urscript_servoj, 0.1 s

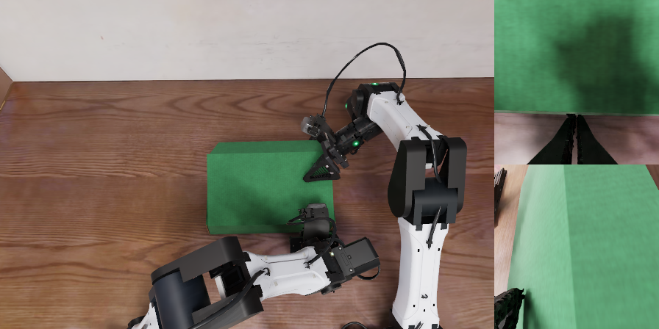R joints 4 137 113 -85 -51 -81, 393 -97 99, -26 76 -59, 89 -5 -45, 93. L joints -72 116 70 -29 -39 -67, 243 -93 40, 68 2 -73, 4 -100 0, 0. Camera -13 41 818, 50 1 -87, 0 -100 -1
servoj([0.0632, 2.3849, 1.9677, -1.4894, -0.8940, -1.4092]) # right
rq_move(1) # right
servoj([-1.2482, 2.0213, 1.2170, -0.4987, -0.6845, -1.1694]) # left
rq_move(255) # left

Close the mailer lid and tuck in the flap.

servoj([0.0569, 2.2991, 1.8799, -1.4613, -0.8896, -1.4125]) # right
rq_move(0) # right
servoj([-1.2424, 2.0226, 1.2209, -0.4904, -0.7017, -1.1711]) # left
